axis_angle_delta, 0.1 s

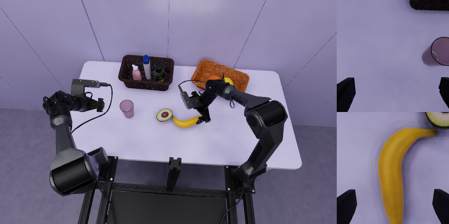R 272 -100 93, -10 22 -97, 91 41 0, 87. L 222 361 214, 49 -1 -87, -2 -100 0, 99. Camera -185 19 953, 47 1 -88, 7 -100 2

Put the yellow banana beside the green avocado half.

right position: -0.7 -0.4 -0.3; rotation: -0.57 0.59 0.57 1.7; gripper: 8.5
left position: 0.0 0.0 0.0; gripper: 10.0
